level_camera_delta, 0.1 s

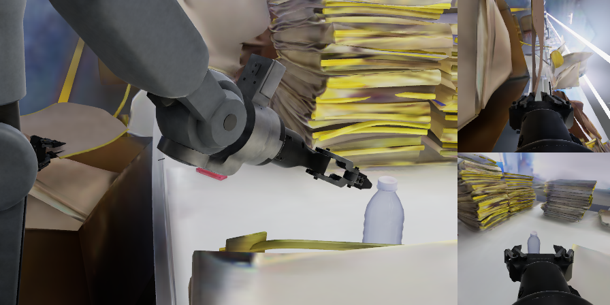R 163 375 855, 68 50 54, 62 0 -79, 88. L -450 646 1660, 43 17 89, 19 -98 10, 18. Camera 603, 0 37 93, 100 0 0

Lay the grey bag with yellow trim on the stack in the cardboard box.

R500500500500500500501 L493563501496500509482
